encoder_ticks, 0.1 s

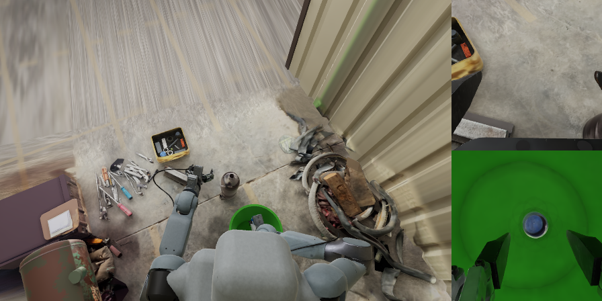R joints -35 51 -59 102 95 -25 55, 248 -95 65, 16 6 -99, 35 -94 -1, 57. L joints 71 -75 -24 -100 -13 36 -1, 539 207 231, 80 -11 -59, -13 -99 0, 101. Camera 20 58 1591, 42 2 -91, 8 -100 1
1650,2625,1374,3204,3123,1761,2679,57,2852,1189,1778,908,1900,2454,2041,101

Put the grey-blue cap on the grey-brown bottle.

1646,2643,1368,3164,3109,1767,2655,56,2852,1189,1778,908,1900,2454,2041,101
